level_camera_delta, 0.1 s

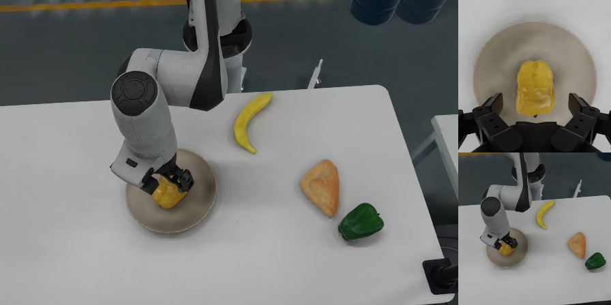R -139 769 336, 0 100 1, -86 -1 52, 85. Camera 859, 1 88 47, 100 -1 0

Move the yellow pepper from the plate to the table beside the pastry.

R502503503500500499500
